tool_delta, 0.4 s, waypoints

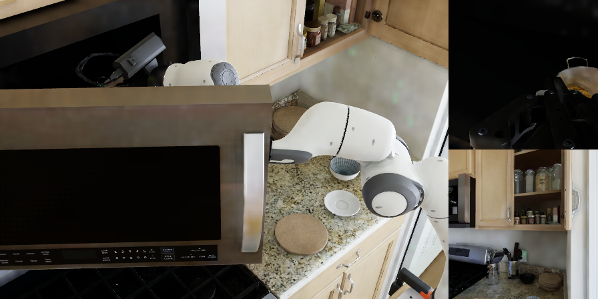R -272 673 1007, -80 38 46, 49 -1 87, 7. Camera 1353, 0 65 76, 100 0 0

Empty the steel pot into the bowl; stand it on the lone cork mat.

R505500496499501501493
